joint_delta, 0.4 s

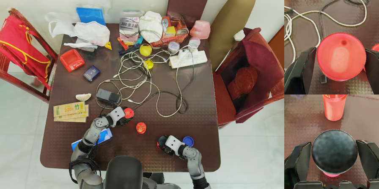R joints 1 -51 -14 -37 27 36 58, 218 -137 91, 39 72 -57, 88 -47 0, 53. L joints -47 40 -12 -20 -30 60 -35, 339 41 127, 50 -73 -47, -84 -53 -7, 53. Camera 76 -40 1108, 35 2 -94, 6 -100 0

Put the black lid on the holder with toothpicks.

R485474435462561571510459 L500500500500500500500460
